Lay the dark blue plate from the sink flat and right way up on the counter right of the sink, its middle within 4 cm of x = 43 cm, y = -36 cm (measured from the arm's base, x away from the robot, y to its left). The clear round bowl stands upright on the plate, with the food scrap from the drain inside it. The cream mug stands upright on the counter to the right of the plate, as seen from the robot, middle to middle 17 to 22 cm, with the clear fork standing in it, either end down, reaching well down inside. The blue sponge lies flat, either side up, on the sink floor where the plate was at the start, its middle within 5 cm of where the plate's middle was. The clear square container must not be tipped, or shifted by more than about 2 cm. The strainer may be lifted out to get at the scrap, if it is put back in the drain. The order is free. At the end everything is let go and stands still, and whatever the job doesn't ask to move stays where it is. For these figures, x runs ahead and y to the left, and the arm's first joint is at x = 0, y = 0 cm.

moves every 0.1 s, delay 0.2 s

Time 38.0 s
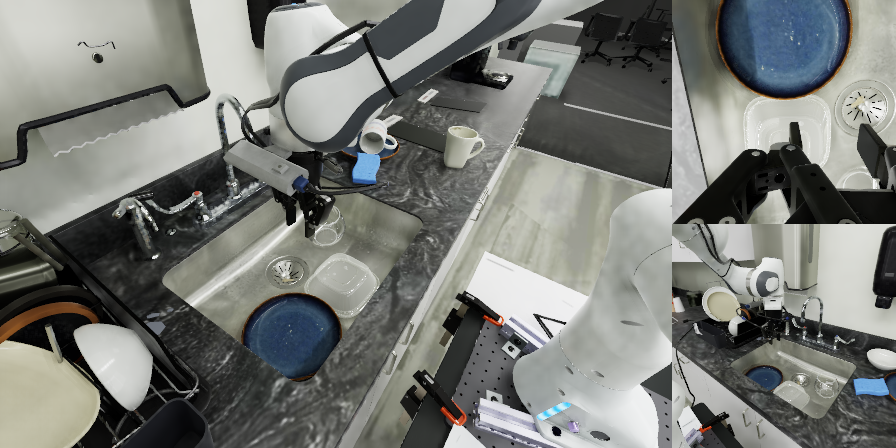C541 R485607361501600496422503562046e582490322

R456577504492501487500
R461581510491501486500
R463581513490500487500
R469573512488500486500
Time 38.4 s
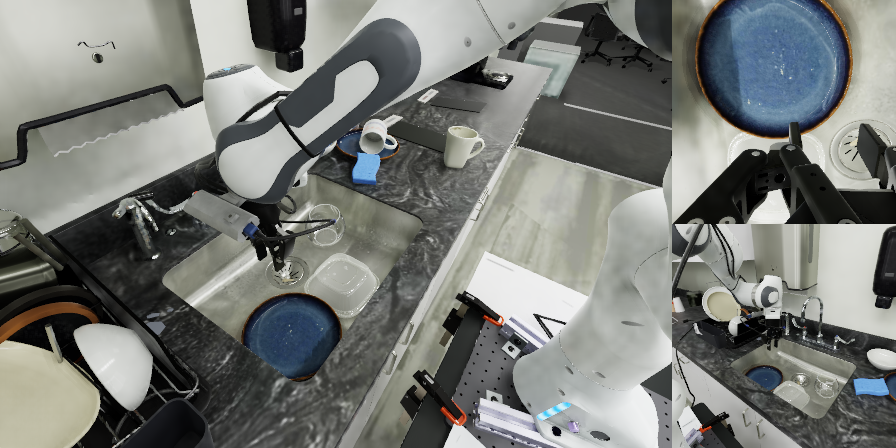C541 R472627359511599493422513562046e561502326

R474564510486499485500
R480547508487499487500
R483534505489499490500
R489518503492499494500
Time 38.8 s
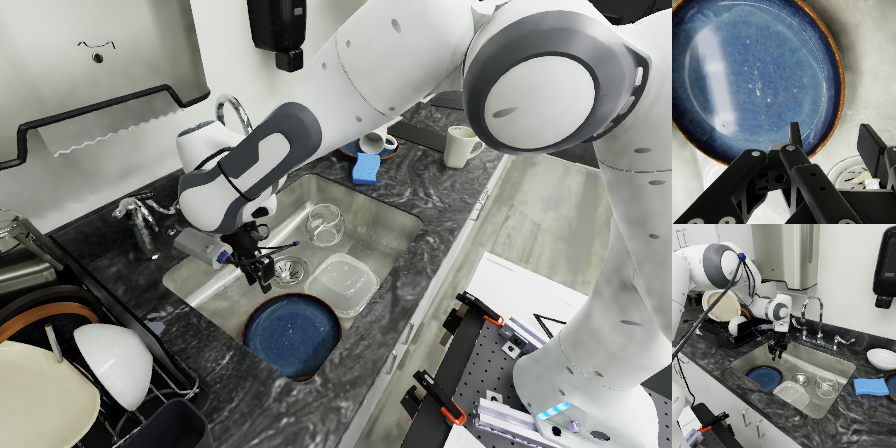C541 R465648362524596484426529560046e544520332

R493506500494499496500
R498499498495499497500
R500495497495499498500
R503495497495499498500
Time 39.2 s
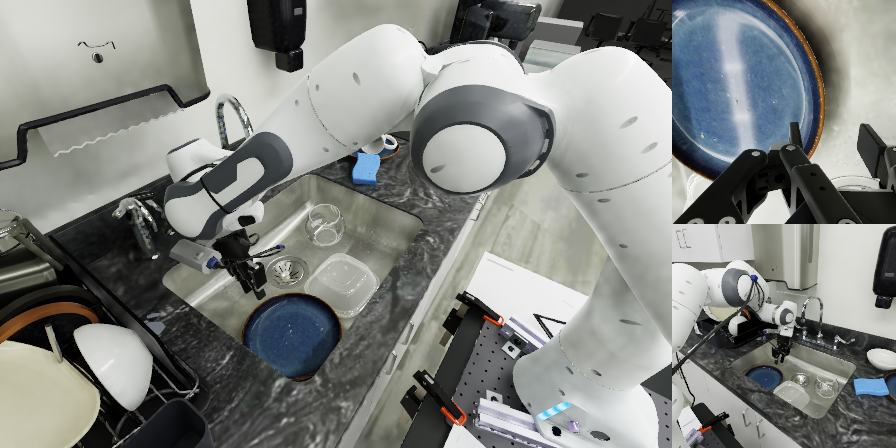C541 R462654364528594480427534559046e538531335

R504497497496500498500
R505498497496500498500
R506499496496500499500
R506498496496500498500
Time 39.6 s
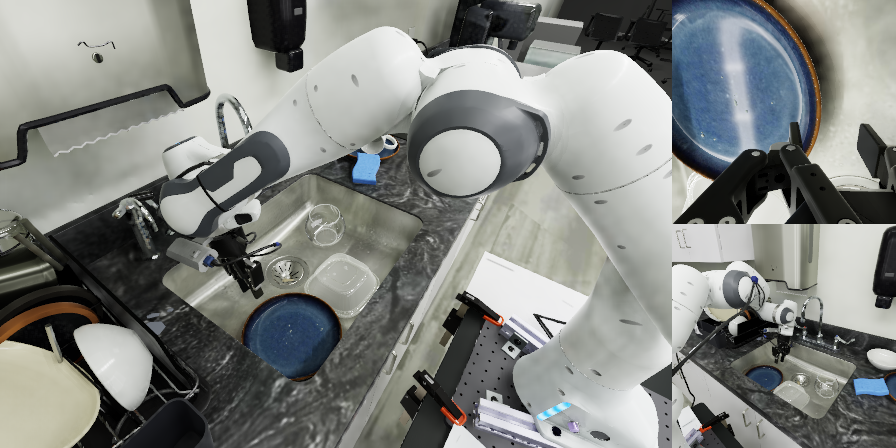C541 R460653364528594480427535559046e538532336

R506498497496500498500
R506498497496500498500
R506498497496500498500
R506498497496500499500
R506505493496500499500
R505512491497499499500
R507519489497499499500
R508522490
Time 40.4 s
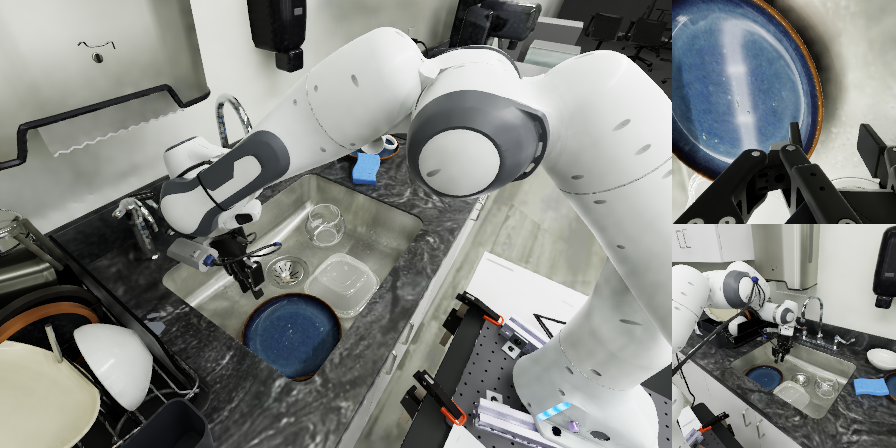C541 R461654363529593479427536559046e538533336

R507522492
R507519494
R506514495
R506511495
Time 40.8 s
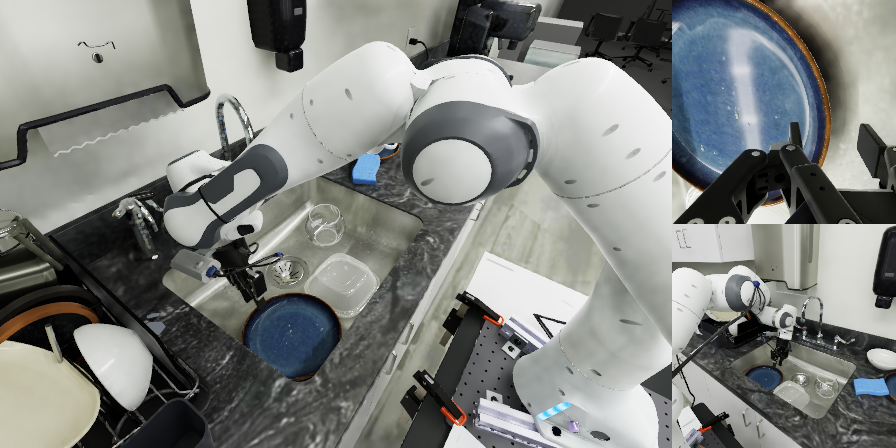C541 R462660361530593477428538558046e537535336

R506509495
R506509495
R507510495
R507510496
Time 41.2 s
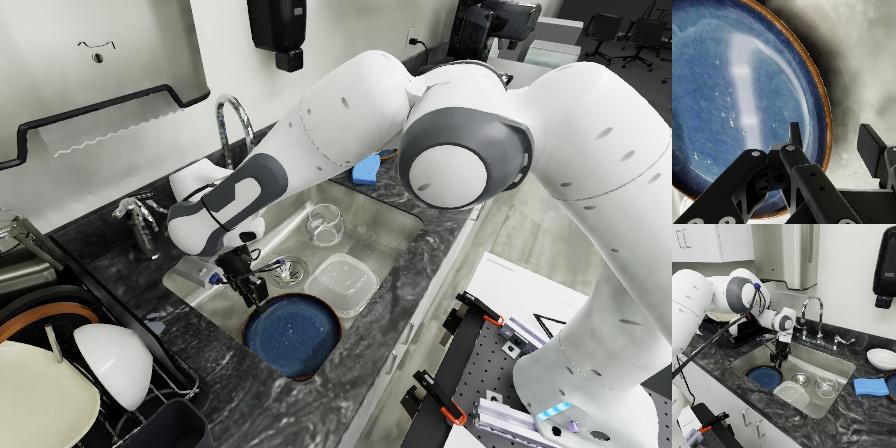C541 R463663360530593477428538558046e536536336

R506507496
R505504497
R504502497
R504501497
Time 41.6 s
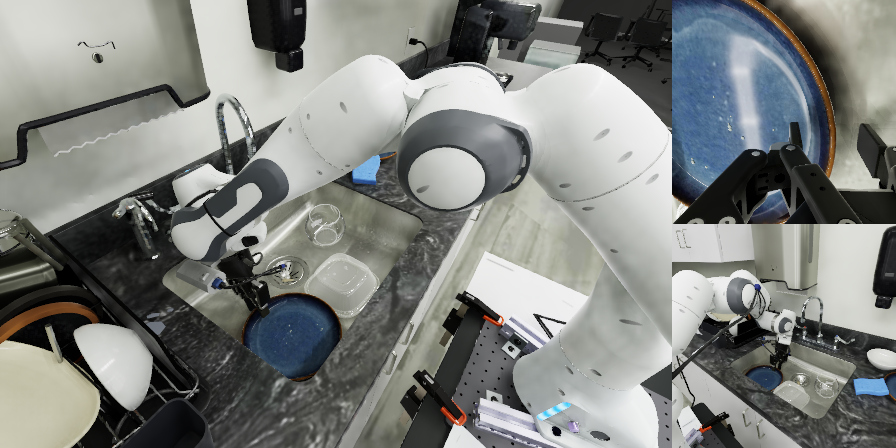C541 R464665359530593477428538558046e536537336

R504501497
R504500498
R503499498
R503499498
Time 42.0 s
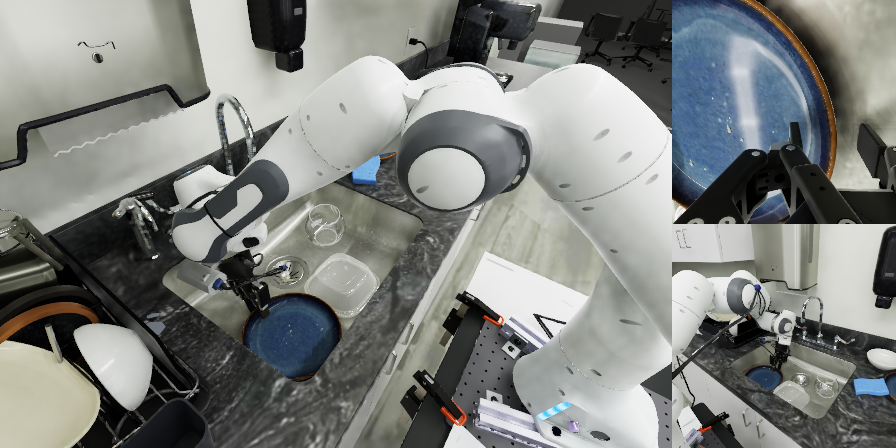C541 R464666359530593477428538558046e536537336

R503499498
R503499498
R503499498
R503499498
R503499499
R503498499
R502497499
R502497500
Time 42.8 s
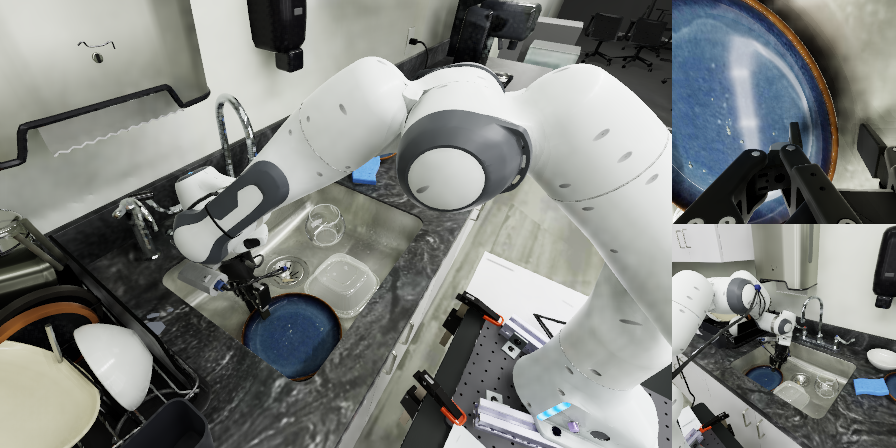C541 R464667359530593477427538557046e536537336

R502497500
R502496500
R502497500
R502497500
R502496500
R502497499
R502497499
R502497500
R502497500
R502497500500500500460
R502497500500500500460
R502497500500500500460
R502496500500500500466
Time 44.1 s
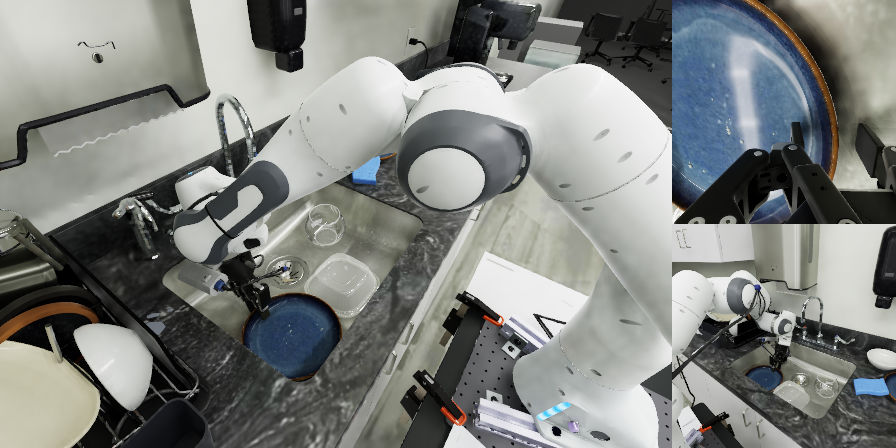C541 R464667359530593477427538557039e536537336

R502496500500500500474
R501497500501500500483
R501499500501500500484
R501500500501500500484
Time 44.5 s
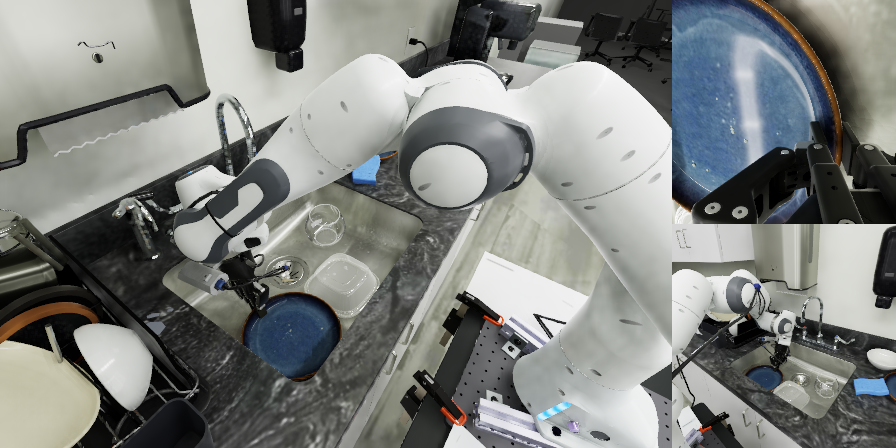C541 R464666359529593476427538557016e536536336

hold
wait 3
R501496500
R501492501
R501486501
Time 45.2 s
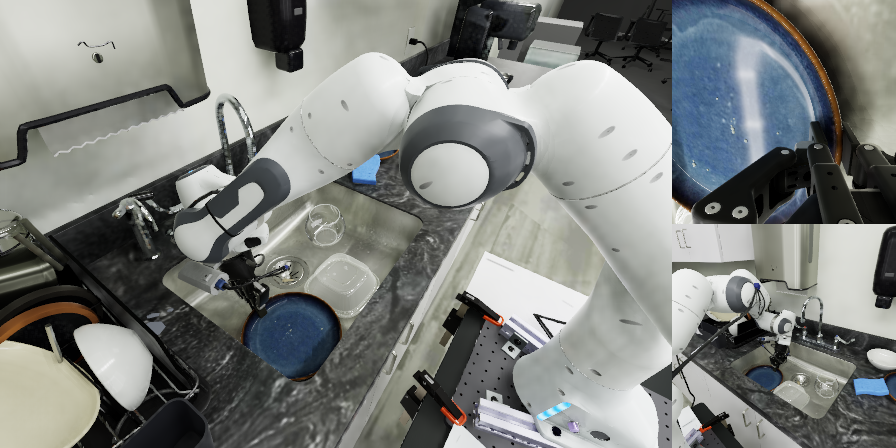C541 R465666359529593477427538557016e536536336

R501480501
R502473501503500502490
R503467500504500503490
R504460500505500505490
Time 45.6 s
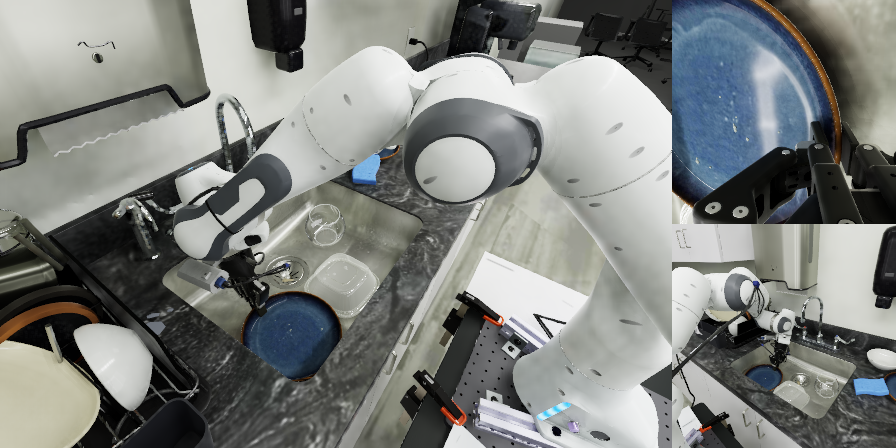C541 R465663358529593477427537557014e537533335

R505455500505501505490
R507449500506501505487
R509444500506501505488
R510439500506501505489
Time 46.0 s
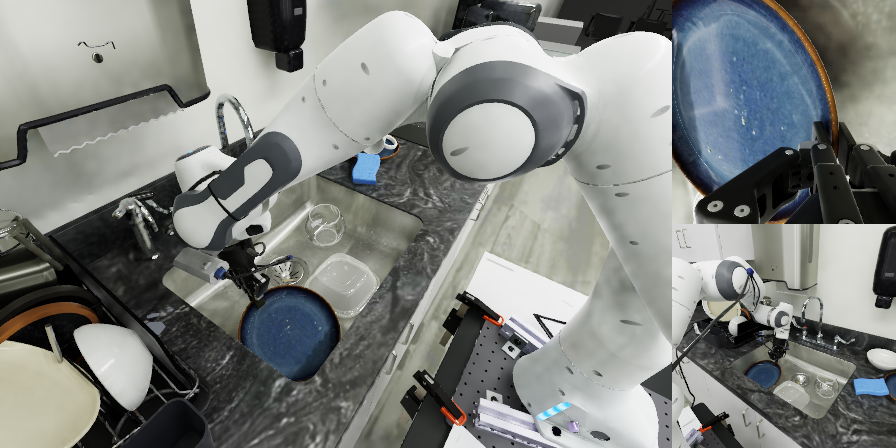C541 R465654358524595480425531558011e541524333

R510436500507501505490
R509432500507502505491
R510429501507502505491
R510424502506502504491
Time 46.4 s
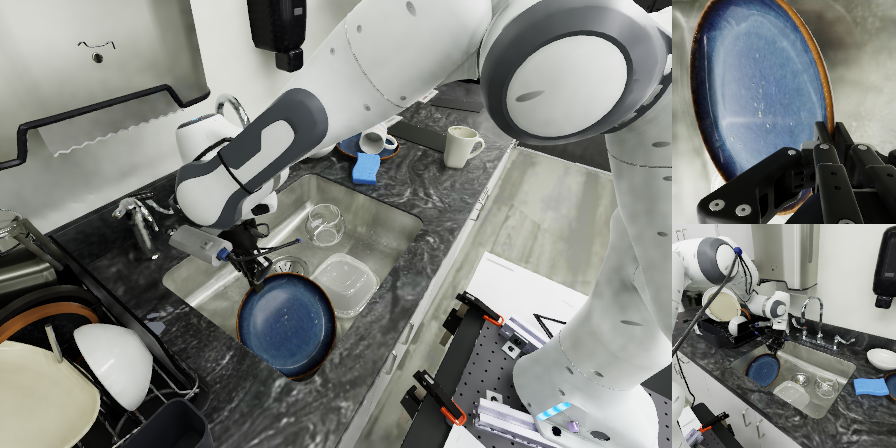C541 R466636357517597485422523559009e550511329

R509421503505502503491
R509423504504502502491
R510426504504502500491
R509439504503502499491
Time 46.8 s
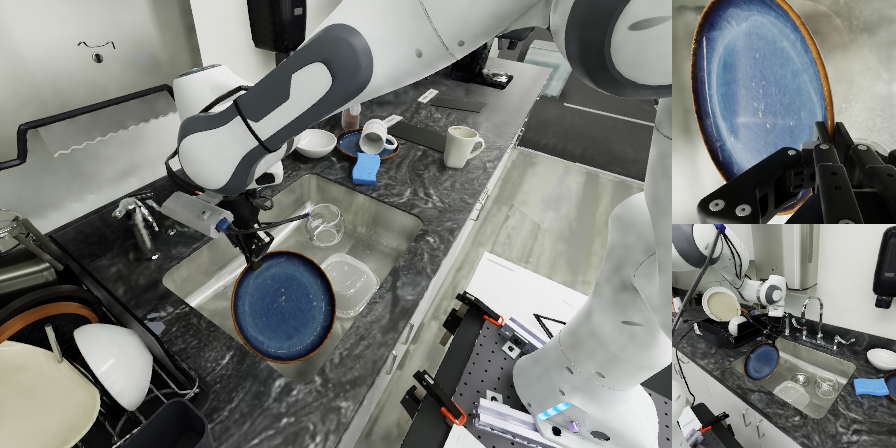C541 R466617357511599489421516560009e560501325

R508451504503502498491
R506468504503502498491
R504480505502502497491
R503486505502502497491
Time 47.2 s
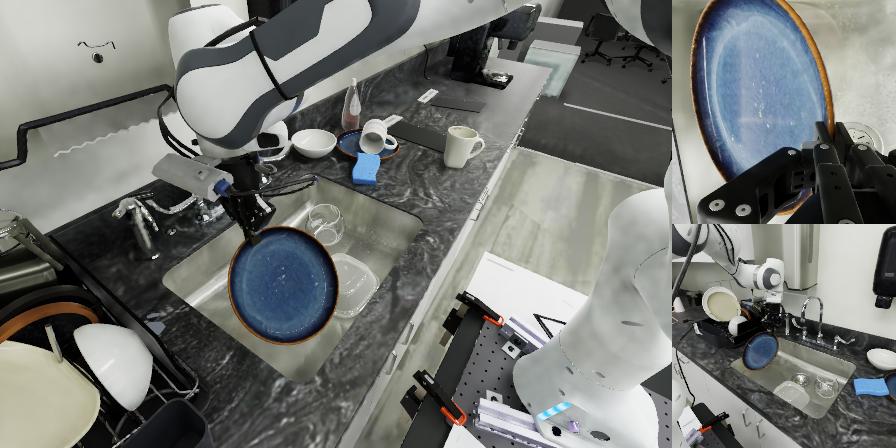C541 R468603357509599490421513560009e567496324

R503488505502502497491
R502488505502502497491
R502487505502502497491
R501487505502502497491
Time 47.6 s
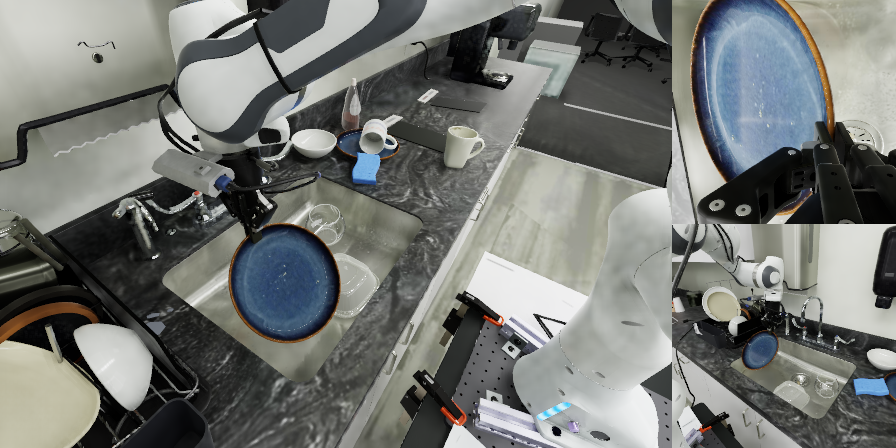C541 R468603357509599490421513560009e568496324

R501487505502502497491
R501487505502502497491
R501487505502502497491
R501487505502502497491
R500487505
R498489504
R498493502
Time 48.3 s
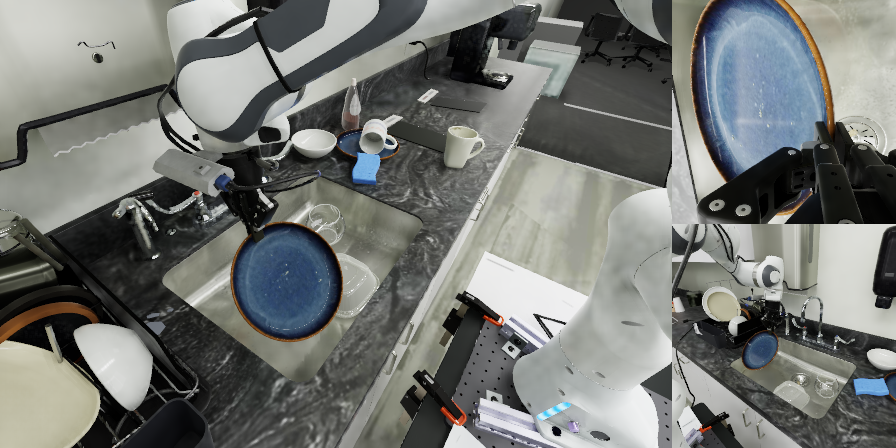C541 R469602358511599491422514561009e568496324

R499497501
hold
hold
hold
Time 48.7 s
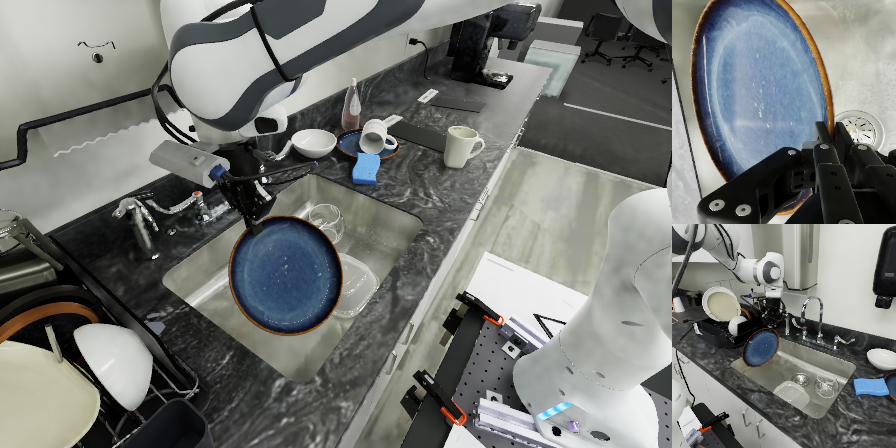C541 R469599358511599491423514562009e568496324

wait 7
R505499504500497500491
R510496509499495499491
R523490518498489498491
R535484527497485497491
R550479540497478495491
R561478548497473493491
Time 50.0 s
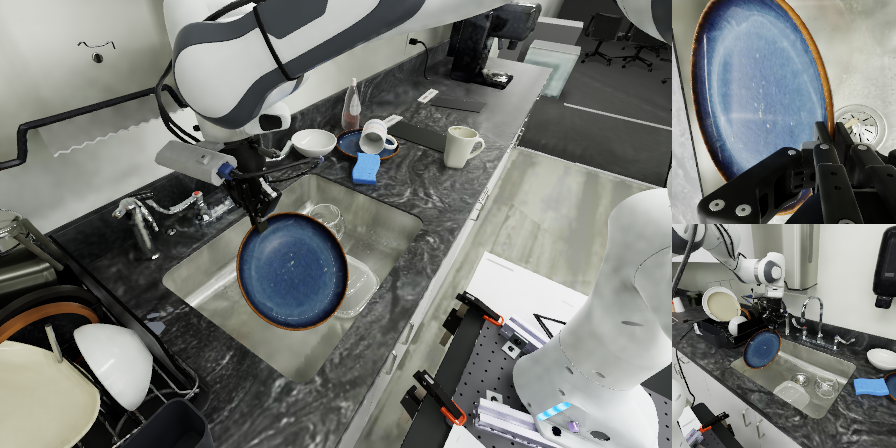C541 R473599362515599492419517556009e569495324

R569485554497468491491
R573493554498465490491
R574500554499464489491
R573505552499463489491
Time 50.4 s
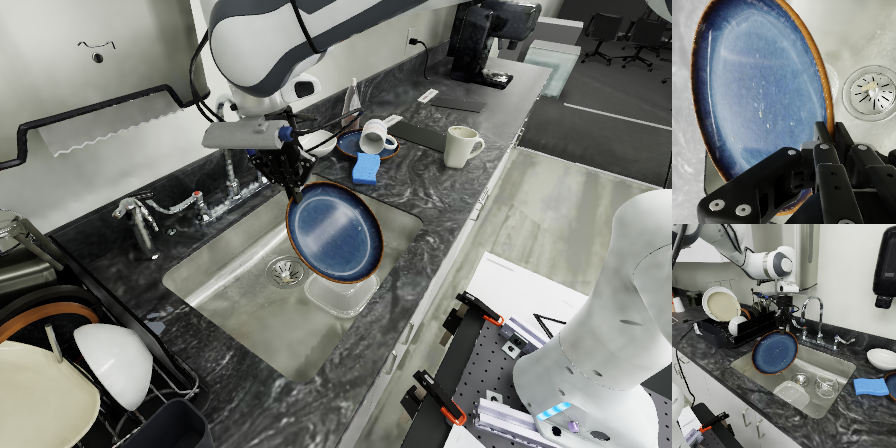C541 R489593377525597496410525536009e573493326

R573508551499463488491
R572510550499462489491
R571514551500461490491
R570517550500461490491
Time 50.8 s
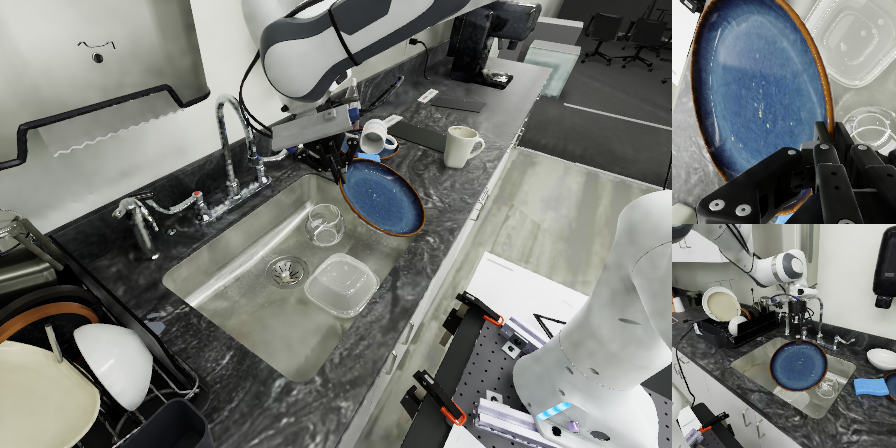C541 R511594396538592506408538504009e579491328

R571521548500461490491
R571523546499460490491
R567526542499460491491
R563529539499461491491
